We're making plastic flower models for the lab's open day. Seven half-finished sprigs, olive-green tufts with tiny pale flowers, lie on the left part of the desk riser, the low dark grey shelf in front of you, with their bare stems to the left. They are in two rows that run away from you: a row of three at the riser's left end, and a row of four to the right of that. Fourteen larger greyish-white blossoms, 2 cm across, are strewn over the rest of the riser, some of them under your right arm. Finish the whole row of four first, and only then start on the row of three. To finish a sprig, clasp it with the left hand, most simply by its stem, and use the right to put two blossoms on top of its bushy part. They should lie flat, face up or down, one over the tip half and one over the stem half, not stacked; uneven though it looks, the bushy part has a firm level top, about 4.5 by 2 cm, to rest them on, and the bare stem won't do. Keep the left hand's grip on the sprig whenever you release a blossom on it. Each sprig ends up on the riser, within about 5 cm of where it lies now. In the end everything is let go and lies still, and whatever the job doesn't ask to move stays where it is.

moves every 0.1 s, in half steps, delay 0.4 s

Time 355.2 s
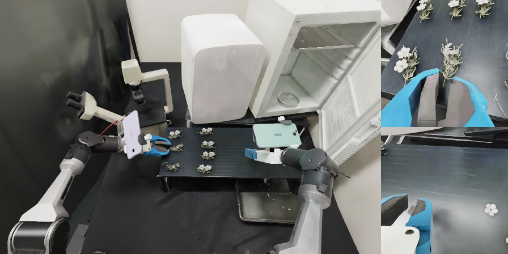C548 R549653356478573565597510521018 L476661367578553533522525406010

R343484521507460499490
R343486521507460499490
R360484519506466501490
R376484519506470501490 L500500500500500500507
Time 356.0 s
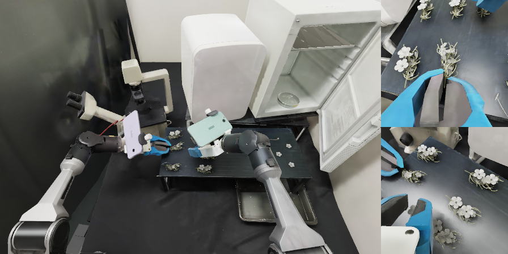C548 R495653358449572548575509566018 L476662367578553533522525406002

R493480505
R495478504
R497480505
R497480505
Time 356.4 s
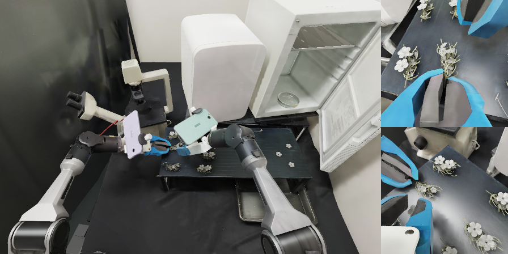C548 R488653360446572545571509570018 L476662367578553533522525406002

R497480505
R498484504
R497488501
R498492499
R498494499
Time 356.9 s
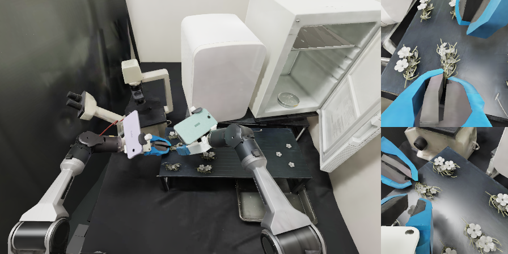C548 R488652360446571545571509570018 L476662367578553533522525406002

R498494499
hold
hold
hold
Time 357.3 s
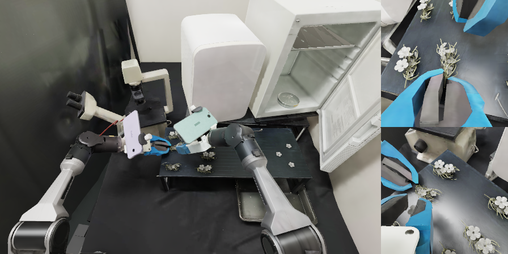C548 R488651361446570546571508570018 L476662367578553533522525406002

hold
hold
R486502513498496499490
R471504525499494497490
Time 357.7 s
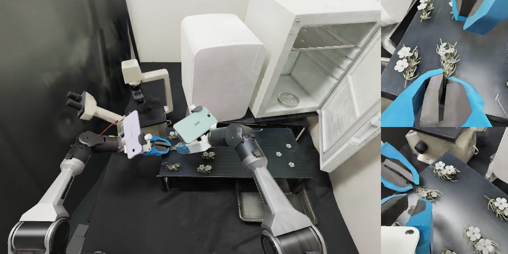C548 R488651361446570546571508570018 L476662367578553533522525406002

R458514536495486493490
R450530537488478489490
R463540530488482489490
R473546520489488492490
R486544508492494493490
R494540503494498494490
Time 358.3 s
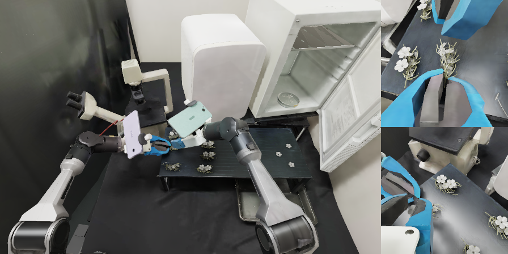C548 R481648367443570544566507575018 L476662367578553533522525406002

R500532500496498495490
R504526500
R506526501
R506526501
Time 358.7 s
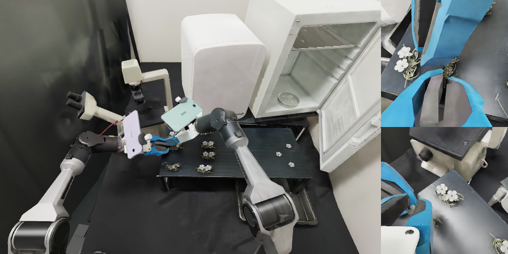C548 R477652370443572539563508577018 L476662367578553533522525406002

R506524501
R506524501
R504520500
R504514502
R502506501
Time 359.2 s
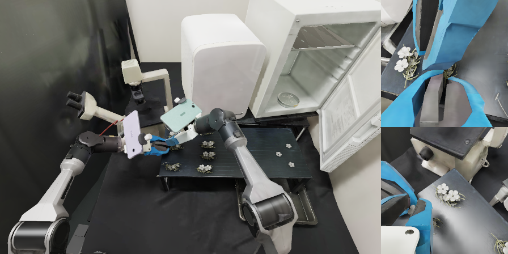C548 R476653370443572539563508577018 L476662367578553533522525406002

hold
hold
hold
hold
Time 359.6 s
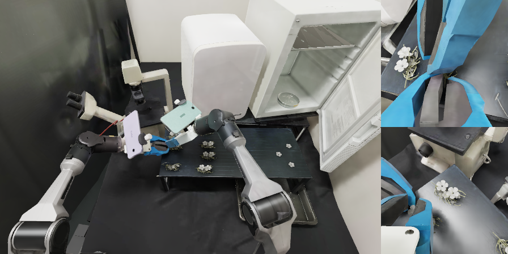C548 R477655370443574537563509577018 L476662367578553533522525406002

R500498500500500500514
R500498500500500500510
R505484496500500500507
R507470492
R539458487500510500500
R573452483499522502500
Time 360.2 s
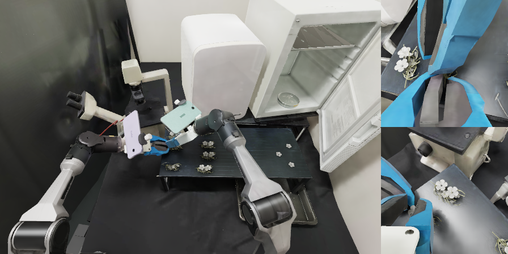C548 R477656370444574537563509577027 L476662367578553533522525406002

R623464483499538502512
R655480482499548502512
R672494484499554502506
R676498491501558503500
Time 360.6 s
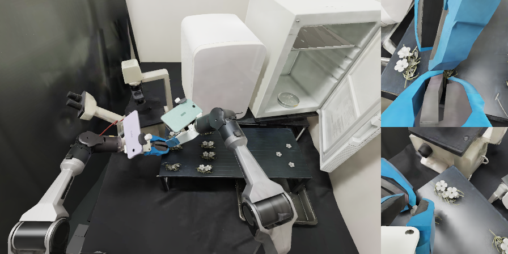C548 R481651369445574540566508575027 L476662367578553533522525406002

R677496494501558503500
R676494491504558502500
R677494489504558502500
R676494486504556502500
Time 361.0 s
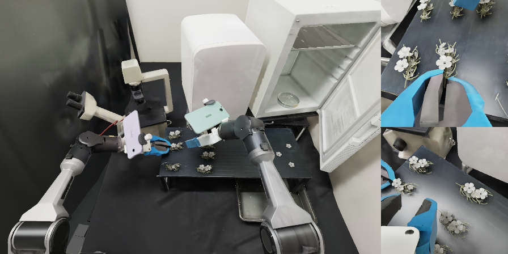C548 R507650366458574553584509554038 L476662367578553533522525406002

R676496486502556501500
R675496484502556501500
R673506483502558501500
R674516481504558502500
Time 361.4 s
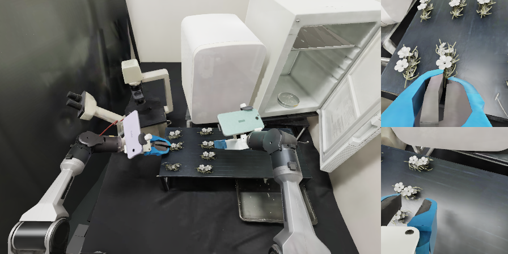C548 R536650364477574564596509525038 L476662367578553533522525406002

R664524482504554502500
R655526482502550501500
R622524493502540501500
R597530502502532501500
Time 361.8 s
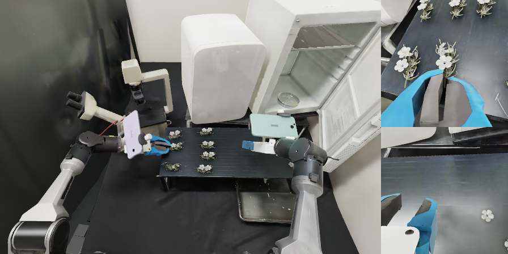C548 R565652361498574568599509493038 L476662367578553533522525406002

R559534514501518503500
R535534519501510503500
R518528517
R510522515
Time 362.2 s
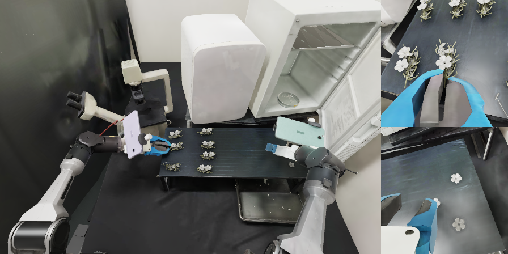C548 R586656360514573567595509470038 L476662367578553533522525406002

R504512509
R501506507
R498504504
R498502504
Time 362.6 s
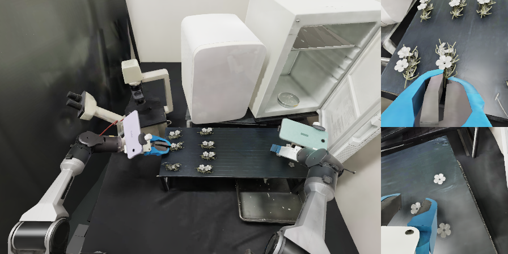C548 R591661362517573566594510466038 L476662367578553533522525406002

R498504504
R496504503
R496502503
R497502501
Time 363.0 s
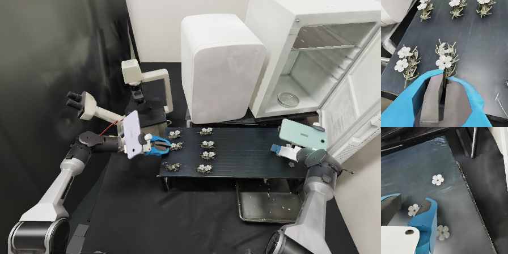C548 R591661363517573567594510466038 L476662367578553533522525406002

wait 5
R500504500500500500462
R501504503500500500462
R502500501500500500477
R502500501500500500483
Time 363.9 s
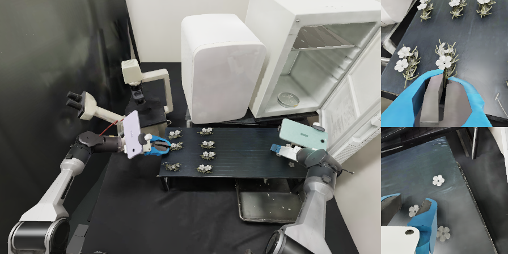C548 R591661363517572567593510466038 L476662367578553533522525406002

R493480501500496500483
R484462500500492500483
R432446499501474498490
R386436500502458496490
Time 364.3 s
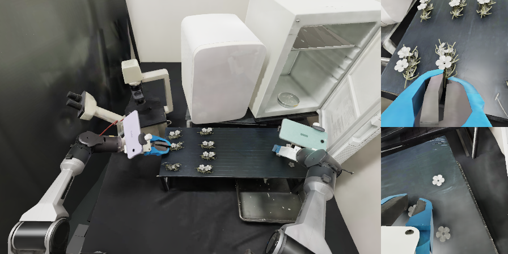C548 R591662363516572567593511466018 L476662367578553533522525406002

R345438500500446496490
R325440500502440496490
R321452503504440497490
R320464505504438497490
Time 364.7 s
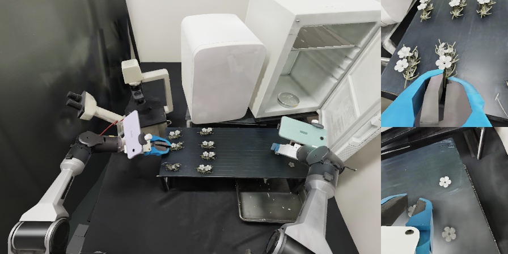C548 R584658364509573567596511475018 L476662367578553533522525406002

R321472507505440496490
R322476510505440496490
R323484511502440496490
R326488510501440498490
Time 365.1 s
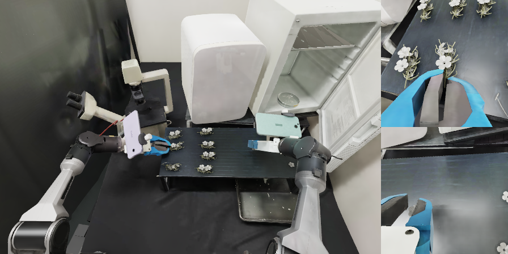C548 R555652365486574566599511509018 L476662367578553533522525406002

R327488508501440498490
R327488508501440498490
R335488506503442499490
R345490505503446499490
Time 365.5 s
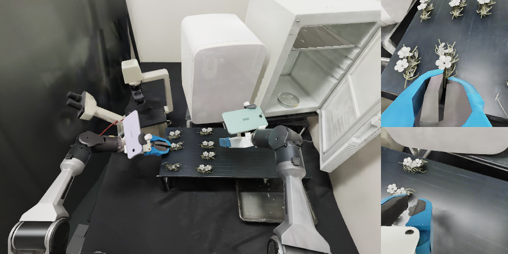C548 R525650368465574558590509542018 L476662367578553533522525406002

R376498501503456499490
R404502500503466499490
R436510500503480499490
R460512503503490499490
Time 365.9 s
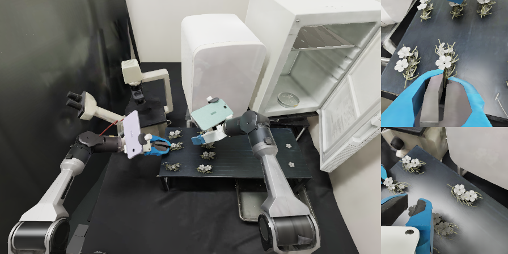C548 R497651370449574544572509569018 L476662367578553533522525406002

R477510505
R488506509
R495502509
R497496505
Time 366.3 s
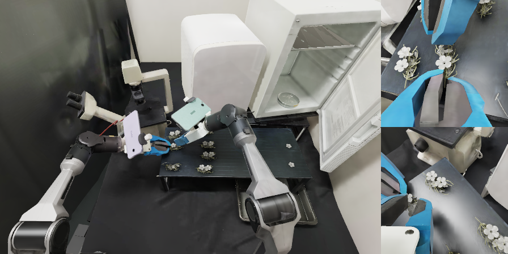C548 R484654370443575535561509579018 L476662367578553533522525406002

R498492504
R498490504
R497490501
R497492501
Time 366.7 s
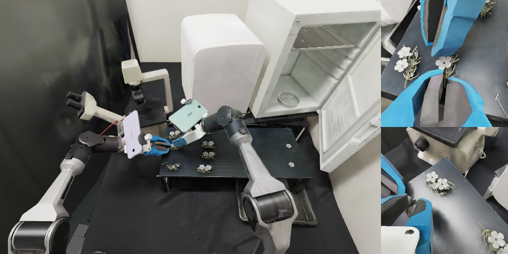C548 R483656371443574535561509579018 L476662367578553533522525406002

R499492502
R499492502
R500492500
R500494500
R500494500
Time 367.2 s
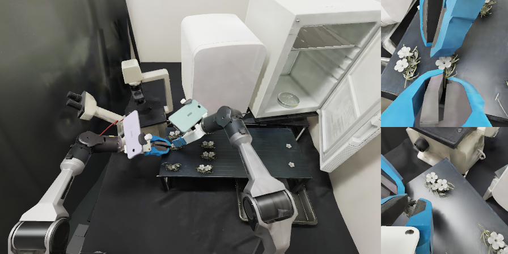C548 R483656371443574536560508579018 L476662367578553533522525406002

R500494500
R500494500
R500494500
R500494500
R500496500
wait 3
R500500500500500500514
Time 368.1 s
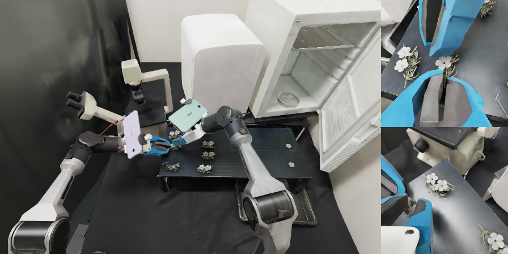C548 R483656371443574536560508579018 L476662367578553533522525406002

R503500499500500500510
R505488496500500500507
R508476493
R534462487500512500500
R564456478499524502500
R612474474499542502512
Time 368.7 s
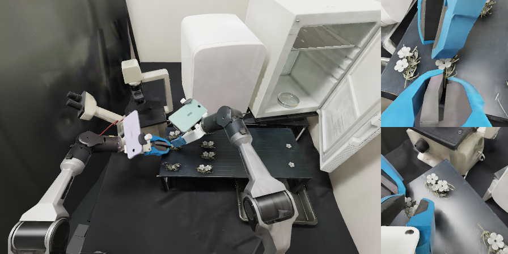C548 R483655371443574536560508579028 L476662367578553533522525406002

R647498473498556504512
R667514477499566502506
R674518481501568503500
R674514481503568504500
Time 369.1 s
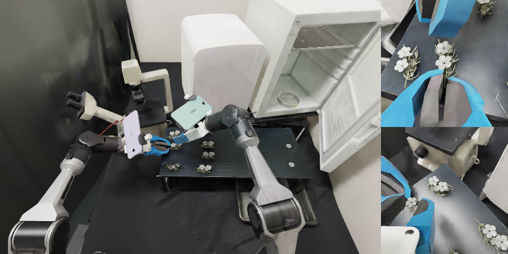C548 R489647368445571543567507573033 L476662367578553533522525406002

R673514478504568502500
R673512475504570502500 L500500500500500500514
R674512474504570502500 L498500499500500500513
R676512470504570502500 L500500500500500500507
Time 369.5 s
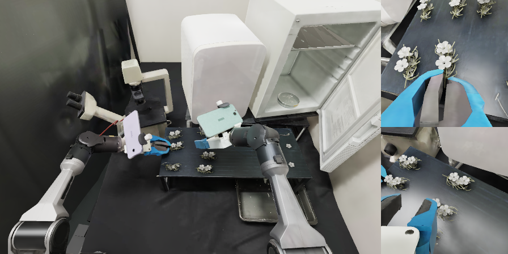C548 R516647363462570561589509545038 L476662367578553533522525406002

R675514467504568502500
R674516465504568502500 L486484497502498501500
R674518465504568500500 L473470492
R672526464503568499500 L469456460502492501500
